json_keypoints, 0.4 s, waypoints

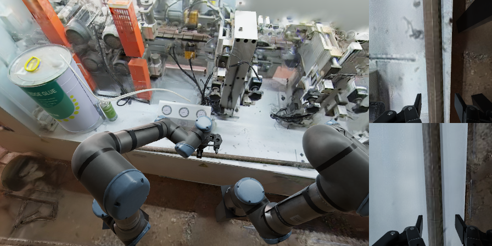R 117 -843 670, 3 -1 -100, -97 24 -3, 52. L 265 -130 665, 3 0 -100, -97 24 -3, 52. Camera -181 -18 1687, 53 -3 -85, -8 -100 -1
{"right": {"points": [113.5, -842.0, 789.9, 151.9, -851.7, 671.1, 82.4, -834.7, 668.8]}, "left": {"points": [261.2, -130.3, 785.2, 229.8, -121.8, 664.2, 299.6, -139.1, 666.3]}}

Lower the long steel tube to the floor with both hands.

{"right": {"points": [120.4, -842.7, 741.9, 158.8, -851.0, 623.0, 88.3, -836.7, 621.0]}, "left": {"points": [267.7, -131.1, 740.5, 235.3, -124.1, 619.7, 305.8, -138.6, 621.4]}}
